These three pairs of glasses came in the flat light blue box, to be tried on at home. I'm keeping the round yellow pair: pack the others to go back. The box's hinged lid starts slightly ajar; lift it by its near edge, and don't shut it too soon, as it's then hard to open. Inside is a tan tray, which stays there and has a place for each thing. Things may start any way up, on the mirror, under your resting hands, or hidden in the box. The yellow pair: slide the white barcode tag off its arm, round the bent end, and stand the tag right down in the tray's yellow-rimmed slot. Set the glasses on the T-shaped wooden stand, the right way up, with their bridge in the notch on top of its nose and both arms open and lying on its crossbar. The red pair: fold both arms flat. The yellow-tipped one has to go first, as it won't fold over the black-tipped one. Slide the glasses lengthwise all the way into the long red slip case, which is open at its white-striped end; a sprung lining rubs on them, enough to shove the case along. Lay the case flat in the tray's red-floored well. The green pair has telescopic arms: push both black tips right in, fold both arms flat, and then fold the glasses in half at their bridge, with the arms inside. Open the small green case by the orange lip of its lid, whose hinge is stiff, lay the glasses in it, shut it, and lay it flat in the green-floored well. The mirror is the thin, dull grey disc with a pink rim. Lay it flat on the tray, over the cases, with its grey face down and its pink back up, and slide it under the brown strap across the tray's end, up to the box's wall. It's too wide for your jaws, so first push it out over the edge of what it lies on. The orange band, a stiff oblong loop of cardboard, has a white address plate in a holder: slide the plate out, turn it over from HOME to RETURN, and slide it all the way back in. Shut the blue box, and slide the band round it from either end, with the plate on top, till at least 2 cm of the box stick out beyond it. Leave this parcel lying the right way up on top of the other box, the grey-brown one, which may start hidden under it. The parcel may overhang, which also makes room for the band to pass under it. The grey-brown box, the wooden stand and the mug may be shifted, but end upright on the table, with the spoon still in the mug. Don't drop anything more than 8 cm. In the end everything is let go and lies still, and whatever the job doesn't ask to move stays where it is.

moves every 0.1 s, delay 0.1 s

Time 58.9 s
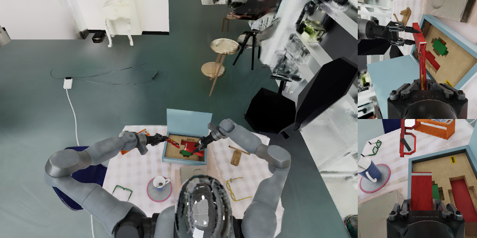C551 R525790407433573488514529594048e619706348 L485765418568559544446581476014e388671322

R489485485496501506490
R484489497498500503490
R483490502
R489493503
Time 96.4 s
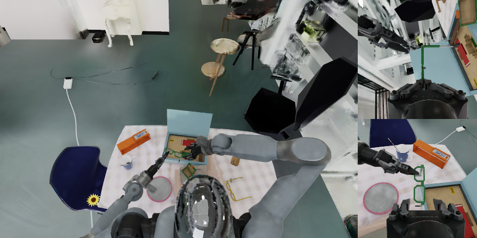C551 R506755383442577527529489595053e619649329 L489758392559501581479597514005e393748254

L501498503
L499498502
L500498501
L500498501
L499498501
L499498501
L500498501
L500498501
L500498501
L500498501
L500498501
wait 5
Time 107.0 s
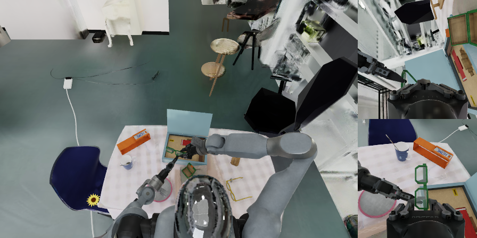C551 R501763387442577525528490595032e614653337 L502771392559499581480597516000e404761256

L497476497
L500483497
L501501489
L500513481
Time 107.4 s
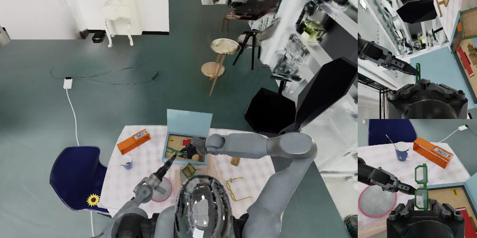C551 R501763387442577525528490595032e614653337 L501763391559498581480596517000e401758255

L500516482
L499513488
L499506494
L500503498
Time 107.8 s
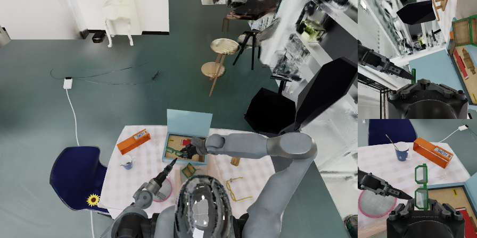C551 R501763387442577525528490595032e614653337 L501768385559498581480596517000e401756251

hold
hold
L489487501
L477474502
L473466503
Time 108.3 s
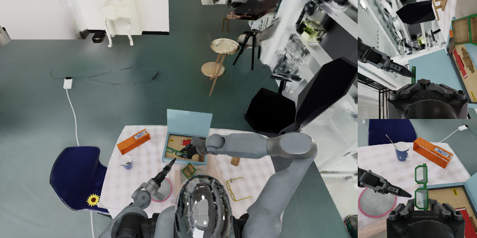C551 R501763387442577525528490595032e614653337 L497765385559499581480597516000e399753250

L475467503
L488478511
L500488520
L497507517
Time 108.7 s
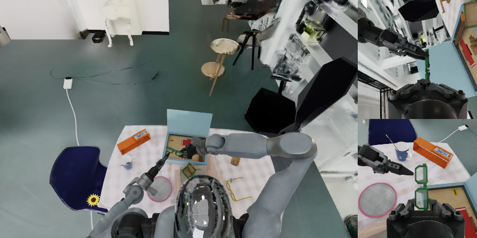C551 R501763387442577525528490595032e614653337 L490755389559499581479596517000e393747251

L489524511
L495536506
L503537504
L516529499
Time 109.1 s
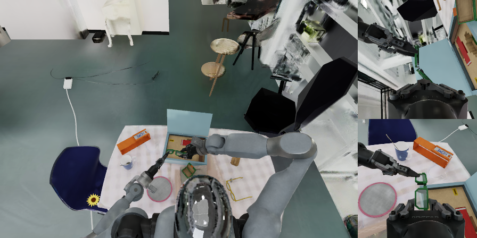C551 R501763387442578525528490595032e614653337 L489763393559498581479596518000e395751255

L524522496
L530507492
L532497491
L522489493
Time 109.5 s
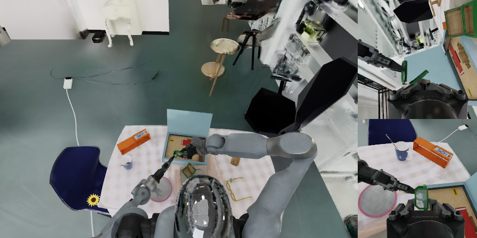C551 R501763387442578525528490595032e614653337 L498771391559499581478596516000e400757255

L512489496
L505491498
L506490498
L504492499
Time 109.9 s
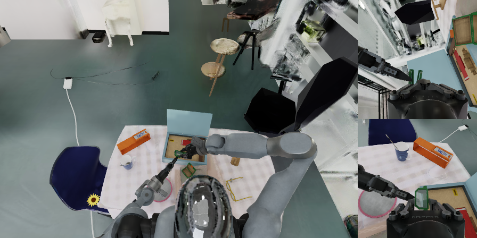C551 R501763387442577525528489595032e614653337 L503768389559499581479596516000e402759255

L502495500
L501496500
L501496500
L501497500
L501497500
L501497500
L501497500
L501497500
L501497500
L501497500
L501497500
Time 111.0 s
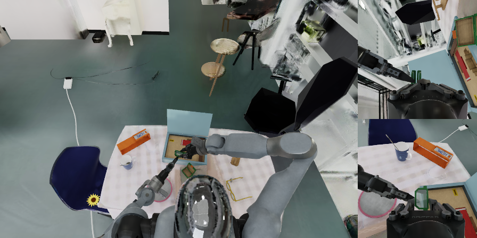C551 R501763387442577525528489595032e614653337 L504767389559499581479596516000e402759254

L500498501
hold
L491506491
L483514482
L472515483
L464512487
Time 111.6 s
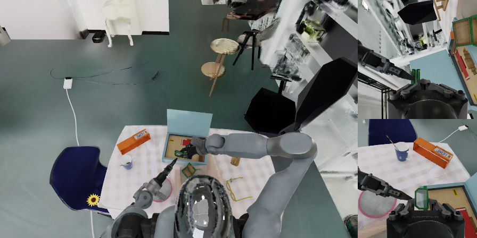C551 R501763387442577525528489595032e614653337 L501767385559497580481596518000e401756252

R509518493496511498490 L457502501
R518534487492520495490 L453498512
R521543478489521494490 L456495515
R520542480490522494490e497520514 L463499512
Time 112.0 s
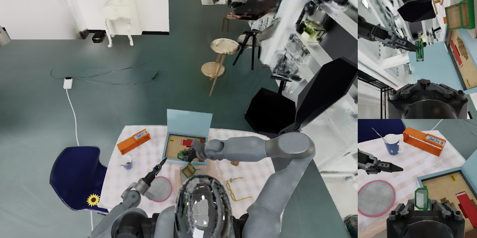C551 R505771384451582531546495588032e613656340 L483766386559497581481597518000e392744249

R519540480491521495490e496523515 L474501508
R515536480491519496490 L482502506
R512532485492515496490 L492504502
R509529489494512497490 L496504500
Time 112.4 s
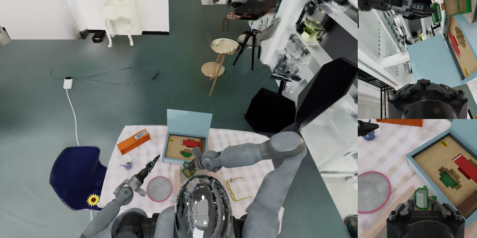C551 R513787378467589532571501570032e611664345 L474765390559497581480596518000e389740250

R505524495497507498490e497521511 L498504499
R502522498e500521509 L498504500
R499513500 L498504500
R500508501 L498504500
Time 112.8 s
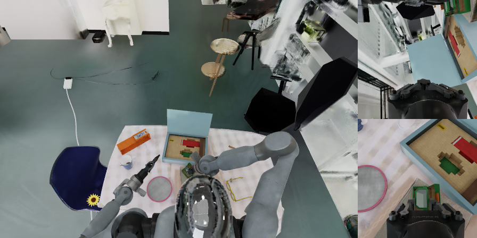C551 R515796375472591530577502564032e609670349 L474765390559498581480596517000e388740250

R500504502 L499503500
R500502501 L499503500
L499503500
L499503500
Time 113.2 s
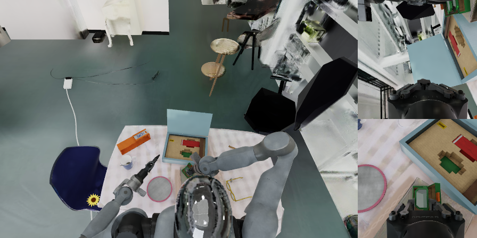C551 R515798375472591530577502564032e609672350 L474765390559498581480596517000e388739250

L499503500
L499503500
L499503500
L499502500
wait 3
R499503500501501500490 L510508497500506510520
R497507499 L520515494500512520520
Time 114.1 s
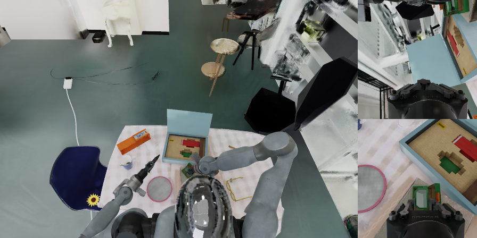C551 R515798376472591531577502564032e609672350 L474767389560500580477596517002e387738251

R497510497 L524513494500515523536
R500512499 L525513493500515523525
R501511500 L525512493501515523535
R501510499 L525513493501515523524
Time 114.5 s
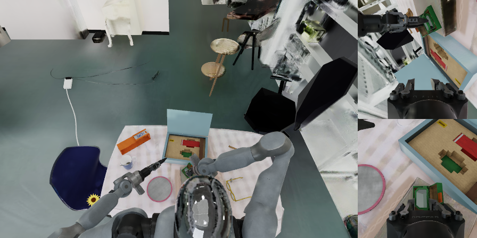C551 R514802376472591532577501563032e607675352 L483775386572523566450583525041e380730263

R500507499 L525512494501515523534
R500505499e502507501 L525512493501515522523
R500502499501500501514e503506500 L525511494501515522524
R500500500500501501507 L526512494501514523513
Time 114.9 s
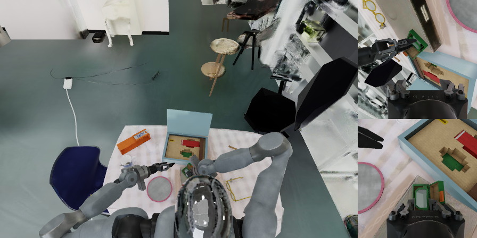C551 R514804376472590532577501563032e607676352 L492783383572548550431562538079e378729277

R501481499500500500505 L527510495502514522508
R501460499 L528509494501515521500e517525548
R501444504502491505467 L527510495501515522500e510497567
R503442506503484508467e550481460 L527510495501516522500
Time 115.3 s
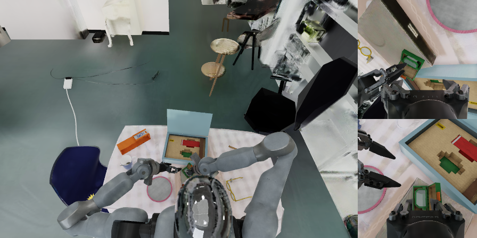C551 R514794375470590531575502566033e612672348 L501790380560571537424536554089e385738295

R511450510503482509473e553492457 L524513494501516523500
R509456509503480512490 L522515495501515524500
R513471512503479512500 L520513496501514522500e534451580
R515484512503479511500 L516511498502512519500
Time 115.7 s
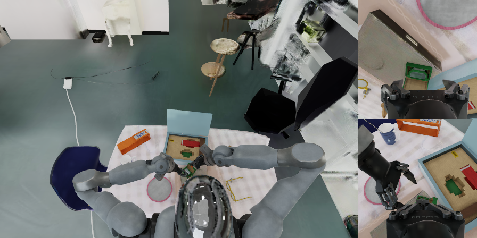C551 R517775376448583522550508586000e629668333 L510795376540588526430511570089e392723328

R515496513503479511500e514511489 L509508501501507512500
R515503513504478512500 L507505500500505507500e520477525
R516514513503478511500 L502502502501502504500e511479515
R516520513502479510500 L501500502
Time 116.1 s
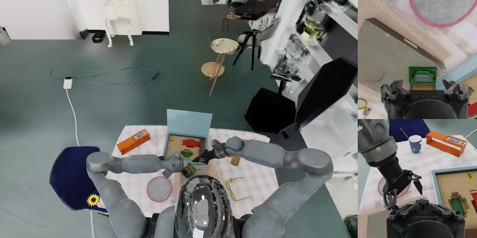C551 R522773379429571505515508599000e635674329 L514798375528593524436500577089e403711345

R514532512503480510500 L500500500
R513541512503481509500e485544527 Le504481506
R511545510502483507500e483548525 Le505476507
R507543511502487507500
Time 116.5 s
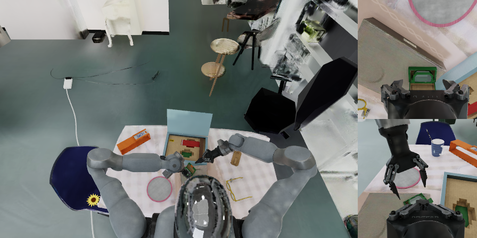C551 R527786381422560484482503598000e630686338 L514798376528593524436499577089e405706347

R505532508501492505500
R504521506500495502500 L502500499e506481506
R502508505 L503499499e506481506
R499501503
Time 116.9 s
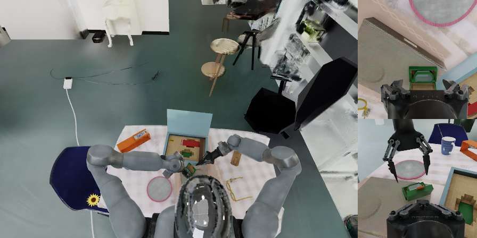C551 R530797383421556475470500595000e624698344 L514798376528593524436499577089e406701348

R499498501
R499498501
R499498501
R499498501
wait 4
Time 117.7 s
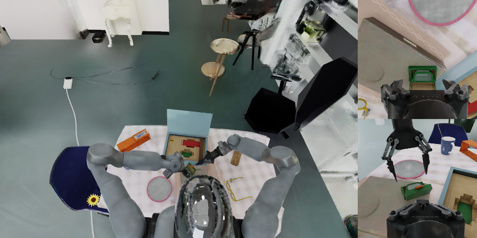C551 R530797384421555475470500595000e624699345 L514798376528593524437499577089e407699349

hold
R495503498 L502507502
R490507497 L504514504
R488509494 L504518504e511495508
R488509493 L504518505e513491509
R493506495 L503515508
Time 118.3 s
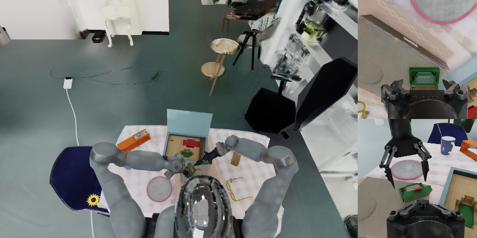C551 R526799383420555475470500595000e622700346 L516803377528593524437499578089e410699351

R497503497 L503515506
L502511503
L501506501e507488504
L500503501500500499460e505487504
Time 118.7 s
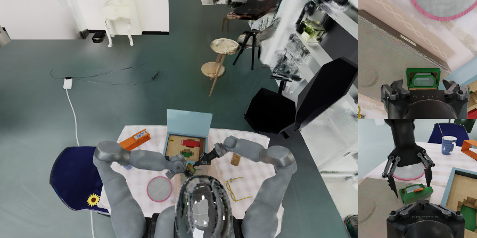C551 R524800383420555475470500595000e621701346 L517808378528593524437499577089e413699353

Re503503498 L499500502501500499460
Re503503498 L498501500500500500460
L499501500500500500460
L499500500500500500460
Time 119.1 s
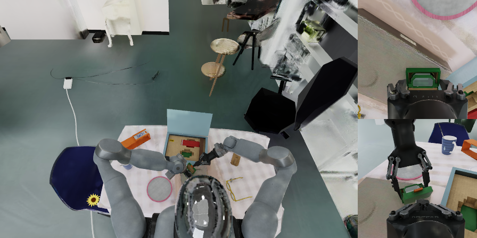C551 R524801383421555475470500595000e622701346 L518808379529593525437499577073e415696354

L499500500500500500460
R498494496
R494487493
R489486490
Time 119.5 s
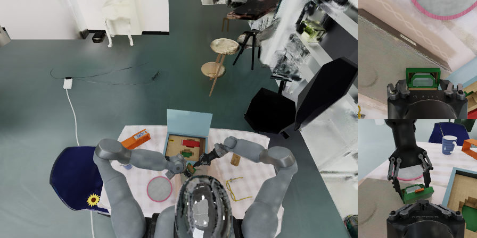C551 R524800381421555475470501595000e622701346 L518808379529593525437499578073e415696354

R486490488 Le506488503
R485495486 Le507486504
R485499486
R487503488
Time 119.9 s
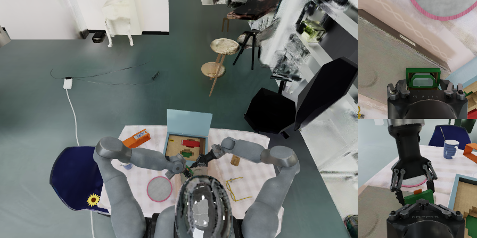C551 R518797378420555475470500596000e623699345 L517808379529593525437499577073e416693355

R490506489e501507499
R493507490e501508499 Le506492503
R495504494 Le506490503
R496503497
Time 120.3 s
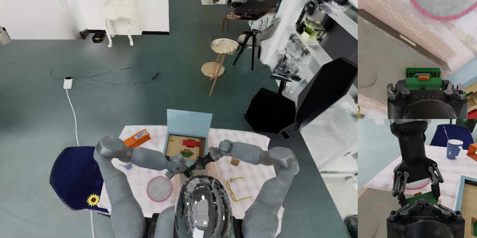C551 R515799374421555475470500595000e623700345 L517808379529593525437499577073e417691355

R496504497
R495505496
R495505496
R496504496 Le504494502
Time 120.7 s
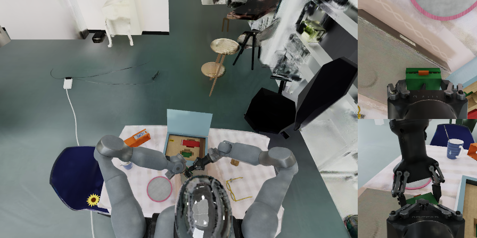C551 R514800373420555475470500595000e623701345 L517808379529593525437499578073e418690355

R496504496 Le505493502
R497504497
R498503497
R499502498
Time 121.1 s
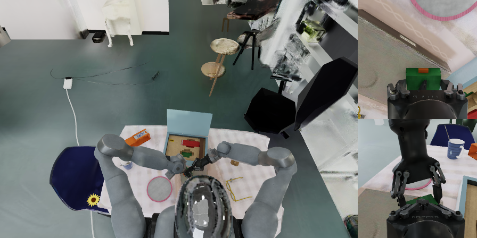C551 R512801373420555475470500595000e622701345 L517808379529593525437499578073e419688356

R500502498
R500502498
R500502498
R500502498
R500502498
R500502498
R500502498
R501502498
R501502499
R501502499
R501502499
R501501499
R501501499
R513488503
R526475508
R531465516 L499489502500499500490
R530462516 L499478503500498500490
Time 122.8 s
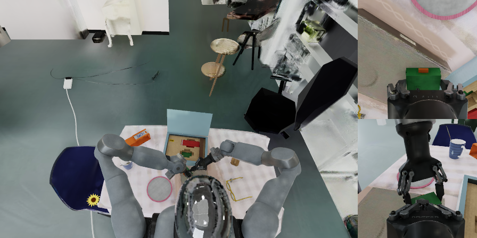C551 R519796373421556473469502595000e626699342 L517807379529593525437499577073e419688356

R531476505498509496514e530488472 L498475523503488501490
R532489497496516491507e536490463 L496481539504480501490
R532496485494519490508 L496491549506476500490
R531499483493520488500 L494497555506473501490
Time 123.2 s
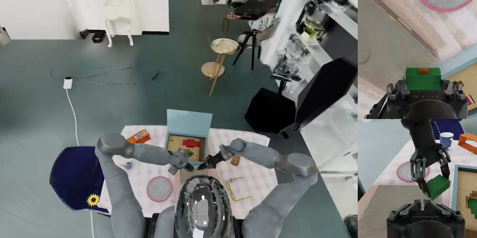C551 R533791373424562483485509599007e637694331 L517798390523591534422496563073e421685357

R532502479492521488509 L494507551505474501490
R531501480493521488507 L495509554506474501490e525529513
R532502479492521488511 L493516545504477501490e524533511
R530502480492521488508e520504456 L496518538504480500490
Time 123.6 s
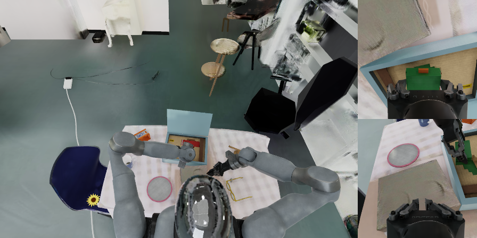C551 R547794365435576497520521596016e648690313 L516800411507588547405491529073e431692361

R531503481493521487508e517507458 L495515526503486501490
R530502482493521488505 L496511515501492501490
R530502482493520488500 L496506507500496500490
R531503482493521487500 L497503502
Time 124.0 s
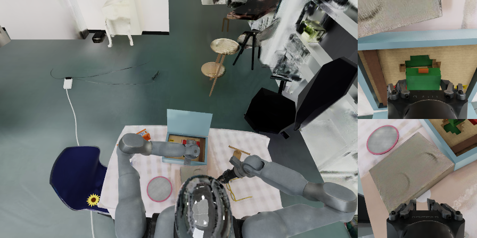C551 R561798356452588504553525581024e653690298 L516804421498586551401491512073e438699364

R533504482493521486500 L498503499
R537505482492520485500e488454506 L498503498e497508499
R535506481492520486500e489465506 L498503498e497509499
R535506483493520486500 L496503498
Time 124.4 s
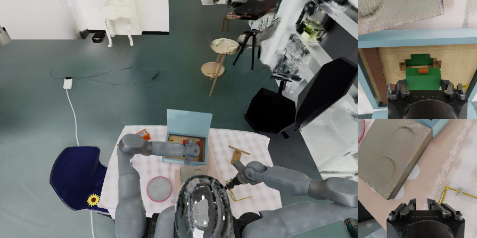C551 R574801348473596504580521556025e650674299 L516804421499586551401491512073e438700364

R529505484494518488500 L497503499
R524504487495516490500e486476514 L497503499
R515502493497510494500e482471520 L497503498
R512500497498505495500 L497503498
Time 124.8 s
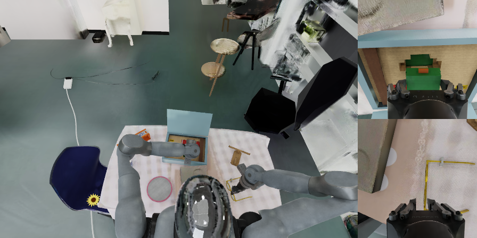C551 R586805341489599499594511532025e647666302 L516804421499586551401491512073e438701363

R505499500499503498500 L497503498
R500499503e496494504 L497503498
R499499503e497495503 L497503498
R499498503 L497502499
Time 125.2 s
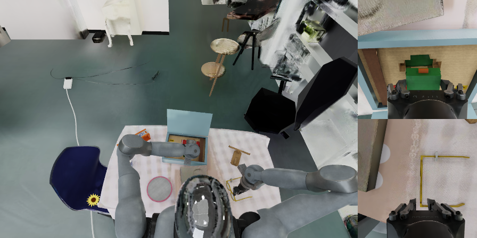C551 R588805340492600497595508530025e643662305 L516805421498586551401491512073e438701363

R499498503 L498501500
R499498504
R498498504
R498498504
R498498504
R498498505
R498498505
R499498504
R499498503
R499498503
R499499503
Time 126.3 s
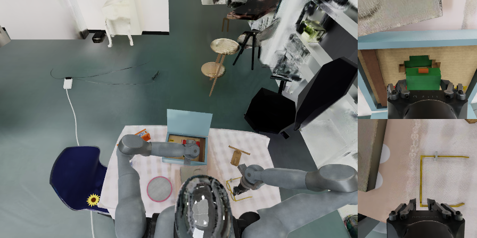C551 R588805340492600497595508529025e643661306 L515805421498586551401491512073e437701363

R499499503
R499499503
R499499502 L500505499
R499499502 L501509498
R499499502e485483513 L502512498500499501490
R499499502e481479517 L504511499
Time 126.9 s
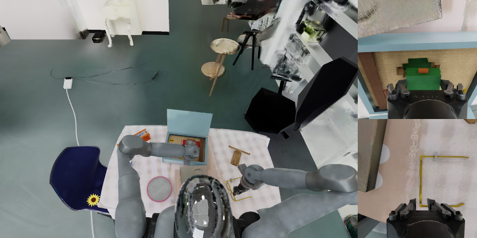C551 R587805340492600497595509529025e642661306 L515808421497586551401490511073e438702363

R503499501 L505506497
L506501495e501508500
Re489490508 L507501496498501498490e497508499
Re486488510 L505504497494501496490
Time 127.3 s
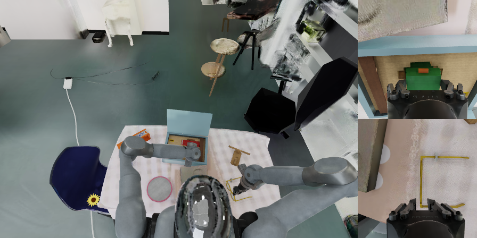C551 R587805340492600498595509529025e638656310 L516810420496586550401490511073e439705364

R502499501 L500504501493500496490
L500504501493500496490
L501504501494500496490
Re492493506 L501504501494500497490
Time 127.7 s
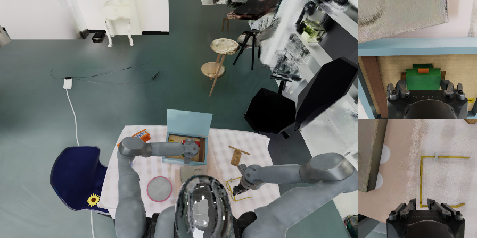C551 R588805340492600497595508529025e635653313 L517812419501591542401496512073e437706363

R498511503e492502515 L501506501496500498490
R498522504501501500500 L500507502
R497523501 L500509501
R497519500 L500508501e499511498
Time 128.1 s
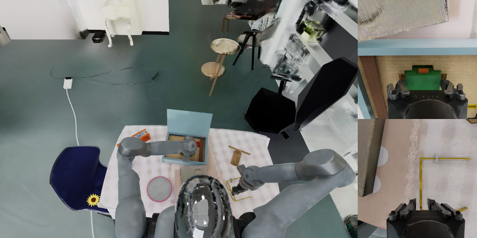C551 R587810341492600499596508528025e633655318 L516814419503593537401498512073e436707363

R498512500 L500509500e500511498
R499506500 L500509500
R499502501500500500475 L501504501500499500514
R499501501500500500475 L501501501500500500509
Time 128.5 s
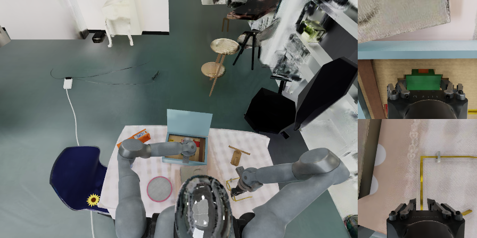C551 R587814341492600498596509528020e633659321 L516818420503593537401498512073e436710362

R499500501500500500485 L501500500500500500507
hold
hold
hold
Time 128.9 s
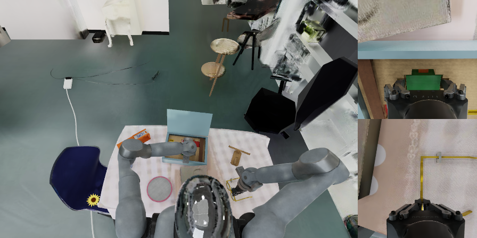C551 R586814341492600498596509528005e633659321 L516818420503593537401498512081e436710362

R500494501 L501484499
R500489500 L501467497
R499486500 L502458498501503499500
R499486499 L502462494501506499500e484486496
R496481502500496500496 L500472487500513500490e478489493
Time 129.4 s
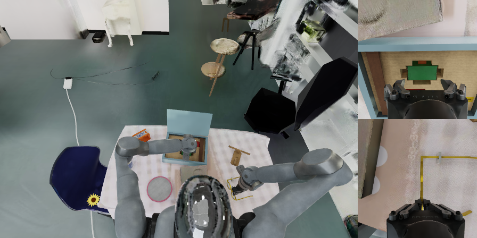C551 R587810342492600498596508528005e633656319 L516806418504593537401498514081e433704362

R493476505501492500496 L502477483500521500490
R484480514502482501496 L500481480500525500483
R477487521502474501496e468483523 L499483477500527500488
R475491525502472500496e458482532 L498485475499528500483
